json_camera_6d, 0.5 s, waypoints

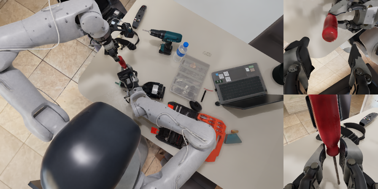R -93 -151 907, -40 -87 29, 91 -41 3, 23. L -124 -192 794, 22 31 92, 35 86 -37, 58. Camera 1086, 0 -17 -99
{"right": {"position": [-0.093, -0.151, 0.907], "rotation": [-0.093, -0.276, -0.957, 0.912, -0.410, 0.030], "gripper": 0.023}, "left": {"position": [-0.124, -0.192, 0.794], "rotation": [0.911, -0.406, -0.078, 0.351, 0.859, -0.373], "gripper": 0.058}}

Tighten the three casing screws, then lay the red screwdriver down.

{"right": {"position": [-0.094, -0.151, 0.907], "rotation": [-0.092, -0.274, -0.957, 0.911, -0.410, 0.030], "gripper": 0.000}, "left": {"position": [-0.112, -0.182, 0.836], "rotation": [0.911, -0.405, -0.079, 0.350, 0.860, -0.372], "gripper": 0.058}}
